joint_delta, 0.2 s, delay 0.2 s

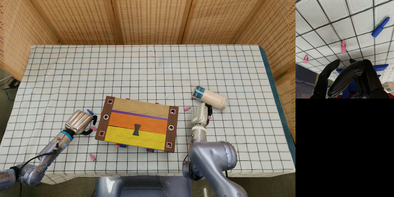R joints 80 -111 -30 -78 16 83 -63, 438 -308 37, 4 -43 -90, 98 17 -4, 22, tips -21 100 107, -40 121 134, -40 85 90, -52 87 72, -66 87 59. L joints -36 -82 -2 -83 71 47 19, 383 236 43, -15 -48 -87, 94 -34 2, 22, tips 15 97 108, 39 117 135, 33 85 81, 45 87 64, 61 89 53. Camera 204 -32 850, 37 1 -93, 1 -100 -1

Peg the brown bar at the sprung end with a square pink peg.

R500500501500499500499506t500500499i500500500 L496489501504483495520506t500500499i500499500r500500500
